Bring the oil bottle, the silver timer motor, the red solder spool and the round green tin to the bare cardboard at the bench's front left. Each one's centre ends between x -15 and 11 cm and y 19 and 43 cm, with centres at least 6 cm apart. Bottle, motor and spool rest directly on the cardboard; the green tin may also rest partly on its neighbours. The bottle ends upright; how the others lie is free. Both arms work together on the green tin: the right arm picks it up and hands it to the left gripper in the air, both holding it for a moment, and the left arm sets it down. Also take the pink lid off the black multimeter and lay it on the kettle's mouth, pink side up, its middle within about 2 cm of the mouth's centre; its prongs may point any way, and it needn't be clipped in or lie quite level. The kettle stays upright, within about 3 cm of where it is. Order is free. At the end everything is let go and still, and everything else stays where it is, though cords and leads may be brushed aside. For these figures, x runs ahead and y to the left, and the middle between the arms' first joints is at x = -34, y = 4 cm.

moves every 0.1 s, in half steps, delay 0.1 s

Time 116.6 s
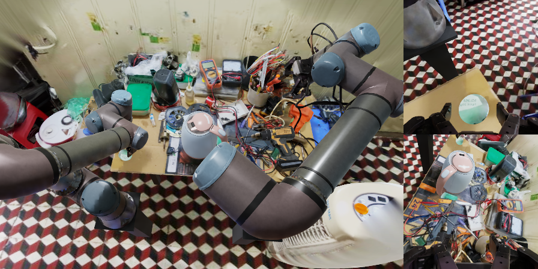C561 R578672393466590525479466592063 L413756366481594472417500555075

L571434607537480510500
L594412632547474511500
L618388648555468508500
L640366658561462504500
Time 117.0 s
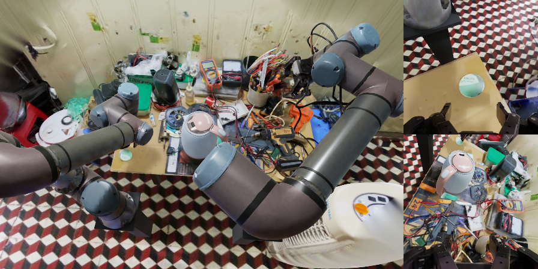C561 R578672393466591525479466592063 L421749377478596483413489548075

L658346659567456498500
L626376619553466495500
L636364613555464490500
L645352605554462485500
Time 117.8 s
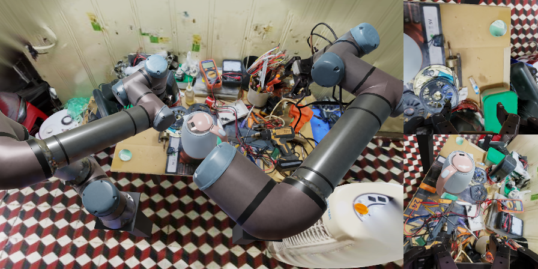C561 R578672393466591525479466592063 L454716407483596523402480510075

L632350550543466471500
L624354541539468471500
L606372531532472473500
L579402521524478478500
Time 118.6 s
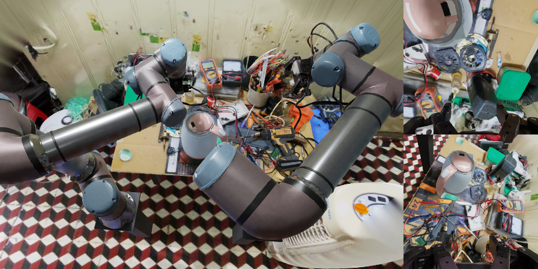C561 R578672394466591525479466592063 L477690415493589544401499486075

L506494501
L503496501
hold
hold
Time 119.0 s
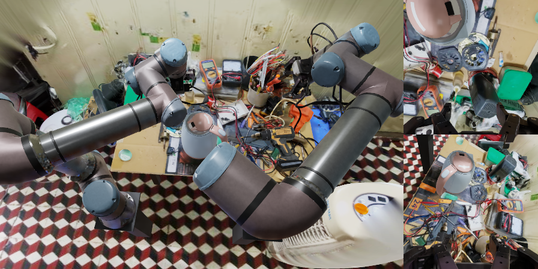C561 R578672394466591525479466592063 L478689416494589545401500485075

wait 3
L507514512
L530554545
L554612587
L571676625
L570722647
L552688618
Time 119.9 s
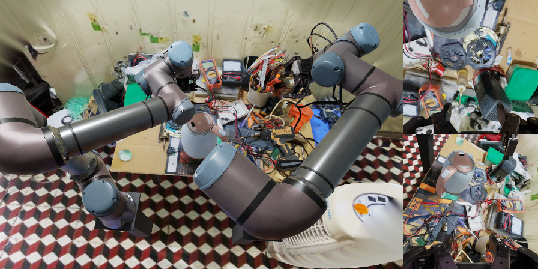C561 R578672394466591525479466592063 L484699424494589545401501485075

L535688610
L520654582
L510612557
L503574536
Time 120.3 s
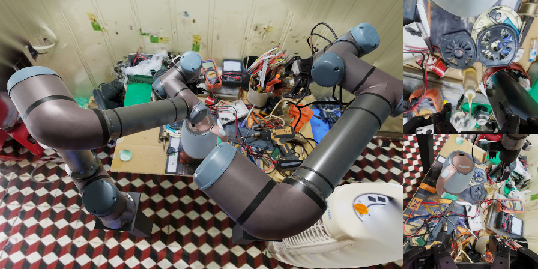C561 R578672394466591525479466592063 L489721438494589545401501485075

L499544517
L498524508
L498514501
L497508499
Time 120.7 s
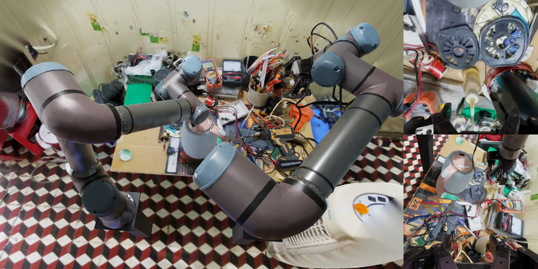C561 R578672394466591525479466592063 L490728442494589545401501485075

L499504498
hold
hold
hold
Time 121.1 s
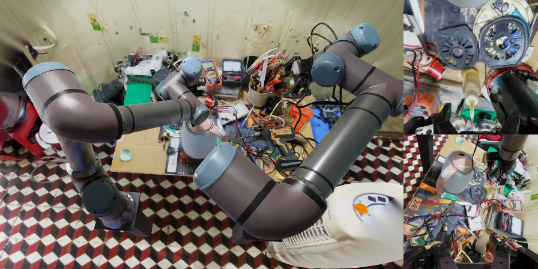C561 R578672394466591525479466592063 L490729442493589545401500485075

hold
hold
hold
hold
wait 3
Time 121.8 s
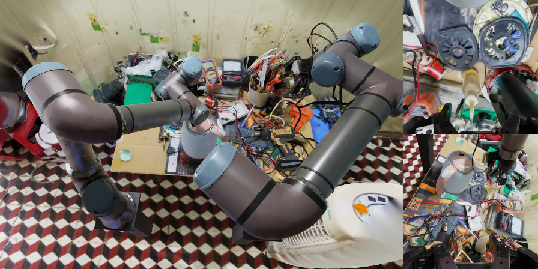C561 R578672394466591525479466592063 L490729441493589545401500485075

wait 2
L500508507500500500484
L500516512500500500484
L499526517498500501484
L498534520
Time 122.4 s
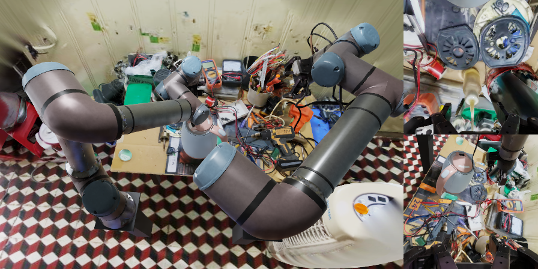C561 R578672394466591525479466592063 L490729442494589545401500485069

L499536522
L499538522
L499538522
L499540522
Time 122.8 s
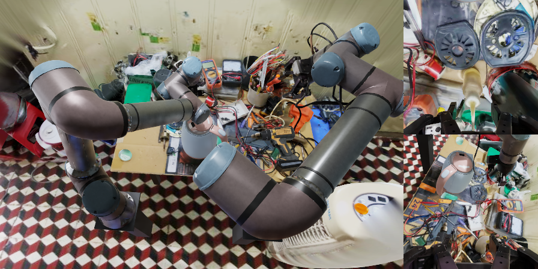C561 R578672394466591525479466592063 L490733444493589545401500485059

L498540520
L497540521
L497542521
L496542519
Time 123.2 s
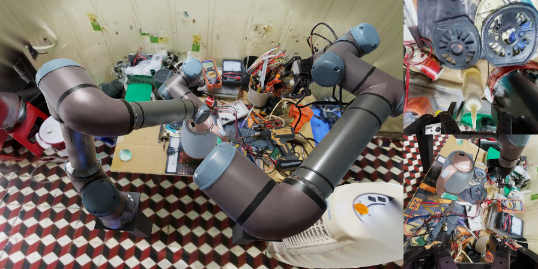C561 R578672394466591525479466592063 L490737447493589545401500485059

L497538518
L498534515
L498528513
L497524511
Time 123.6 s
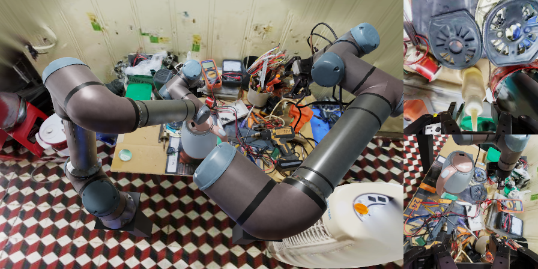C561 R578672394466591525479466592063 L489741449493589545401500485059

L498520508
L499516506
L498512504500500500460
L498510501500500500460
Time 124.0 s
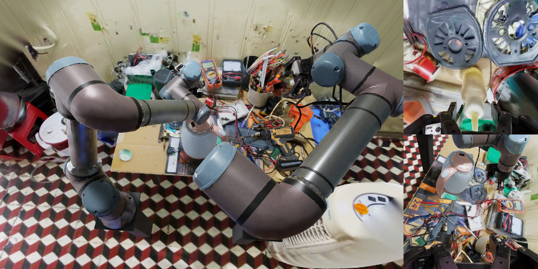C561 R578672394466591525479466592063 L489743450493589545401500485059

L498508501500500500460
L497506499
L497506499500500500460
L497506499498500501461
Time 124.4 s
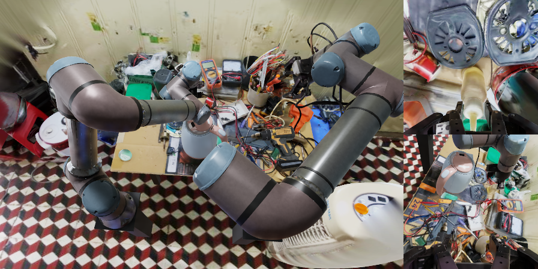C561 R578672394466591525479466592063 L489743450494589545401500485039

L497506499498500501461
L496506498498500501461
L498494497
L497484495
L497472495
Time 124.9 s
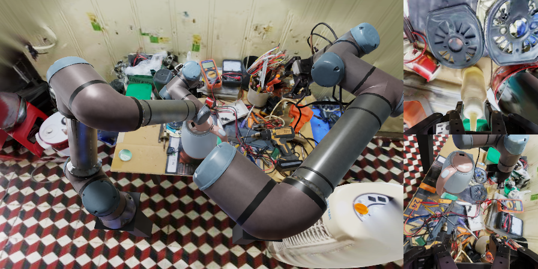C561 R578672394466591525479466592063 L489743451494589545401500485039

L499460494
L501452497
L503446498
L503456498
